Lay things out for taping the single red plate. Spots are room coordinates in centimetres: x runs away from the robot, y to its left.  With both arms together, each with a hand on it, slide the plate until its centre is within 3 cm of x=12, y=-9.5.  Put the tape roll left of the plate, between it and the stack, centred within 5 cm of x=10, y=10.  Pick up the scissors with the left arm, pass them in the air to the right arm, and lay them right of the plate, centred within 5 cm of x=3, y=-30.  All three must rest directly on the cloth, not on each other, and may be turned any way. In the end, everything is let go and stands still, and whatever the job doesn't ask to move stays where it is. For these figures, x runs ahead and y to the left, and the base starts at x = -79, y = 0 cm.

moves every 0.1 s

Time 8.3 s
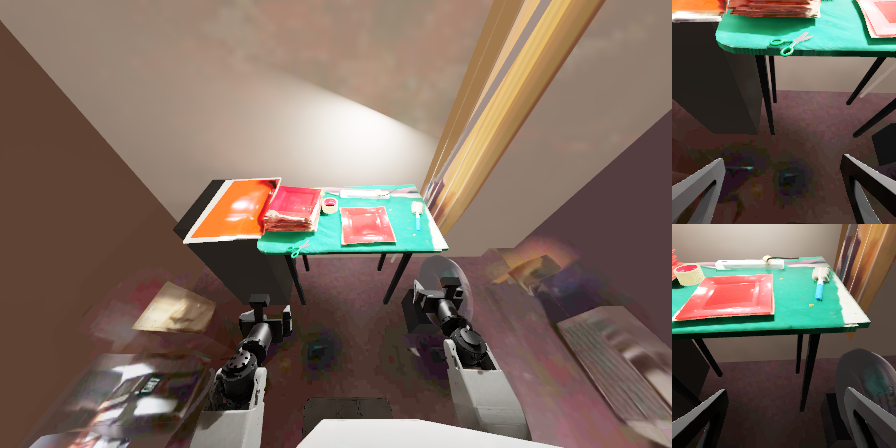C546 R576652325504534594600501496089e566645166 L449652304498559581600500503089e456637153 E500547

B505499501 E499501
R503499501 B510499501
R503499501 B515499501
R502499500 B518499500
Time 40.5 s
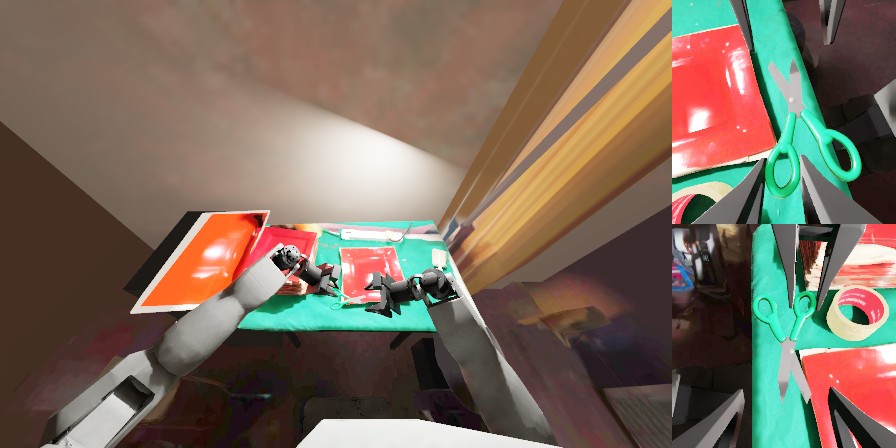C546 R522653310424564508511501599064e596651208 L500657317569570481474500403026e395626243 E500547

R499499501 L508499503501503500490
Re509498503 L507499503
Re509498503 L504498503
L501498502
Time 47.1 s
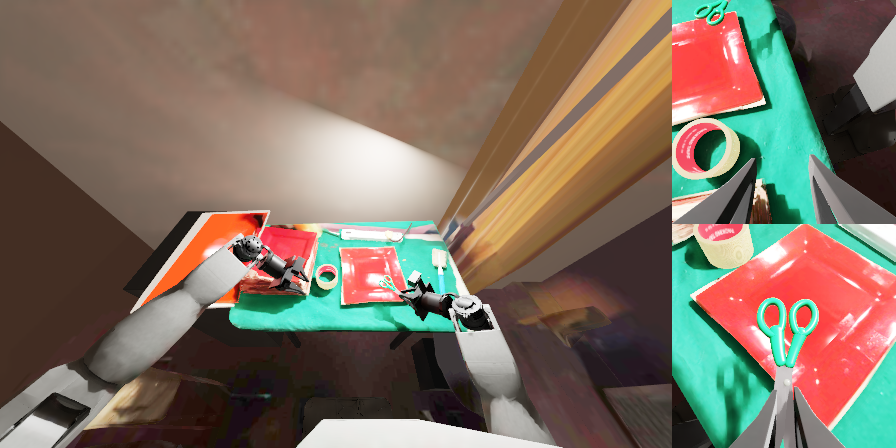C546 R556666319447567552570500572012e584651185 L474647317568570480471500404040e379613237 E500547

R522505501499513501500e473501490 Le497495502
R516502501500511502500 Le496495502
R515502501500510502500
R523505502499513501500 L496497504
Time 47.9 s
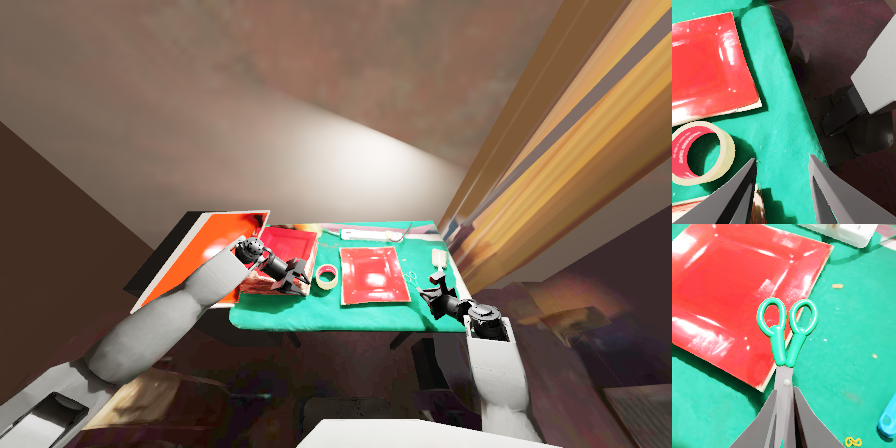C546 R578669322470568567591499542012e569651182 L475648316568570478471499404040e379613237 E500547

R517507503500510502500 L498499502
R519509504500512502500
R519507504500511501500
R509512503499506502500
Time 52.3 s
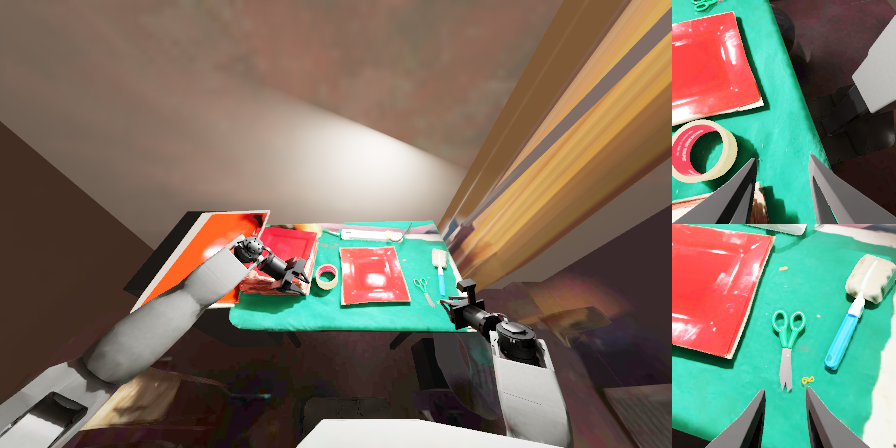C546 R592662312483568571597500524031e569648173 L475648316568570479471499404040e379612237 E500547

R503485488
R500495496
hold
hold
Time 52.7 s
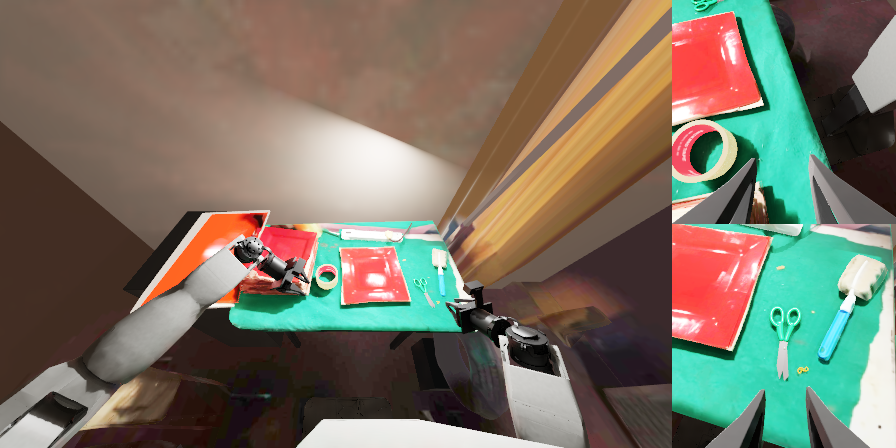C546 R593660310483568571597499523031e571647170 L475648316568570479471499404040e379612237 E500547

hold
hold
hold
hold
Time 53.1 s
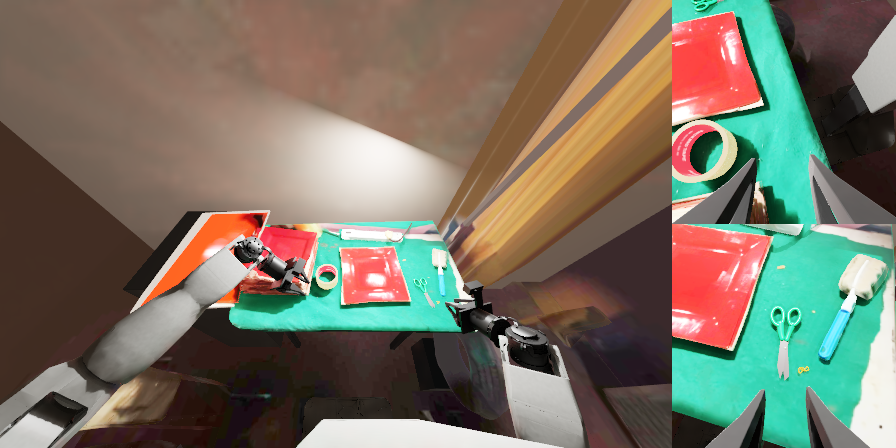C546 R593660310483568571597499523031e571647170 L475648316568570479471499404040e379612237 E500547

hold
hold
hold
hold
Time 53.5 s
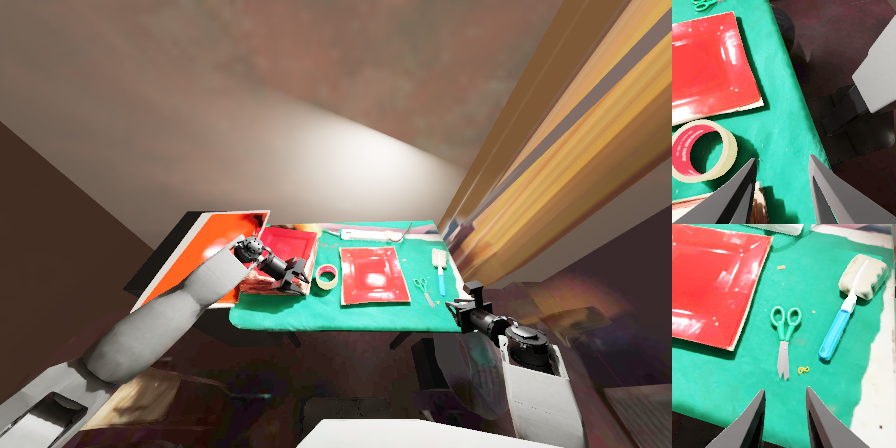C546 R593660310483568571597500523031e571647170 L475648316568570479471499404040e379612237 E500547

hold
hold
hold
hold
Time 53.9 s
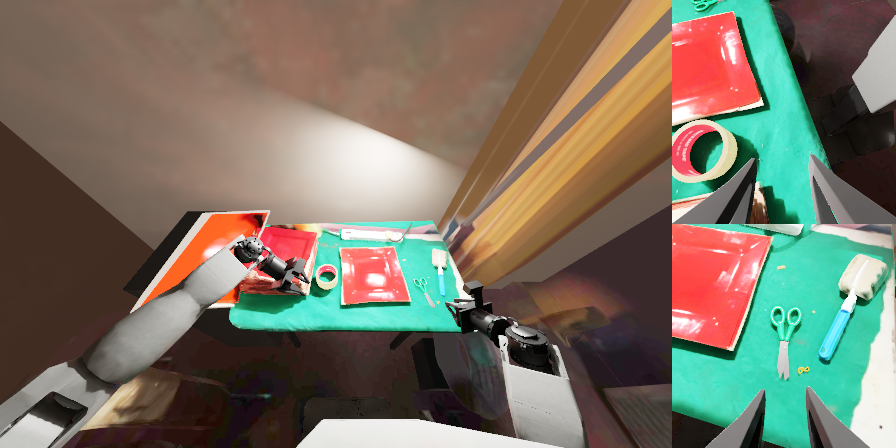C546 R593660310483568571597500523031e571647170 L475648316568570479471499404040e379612237 E500547

done
